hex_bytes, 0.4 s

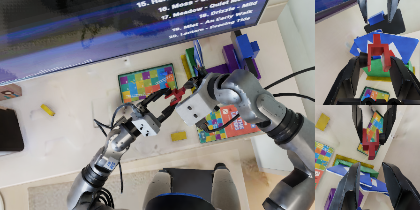R 3 648 153, -51 85 15, -56 -46 68, 30. L -49 692 150, 77 2 64, 55 48 -68, 38. Camera 850, -11 98 18, 99 12 0

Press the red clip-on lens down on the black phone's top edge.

80180D8CE7FD7E07F7A47800800800800800800FFF
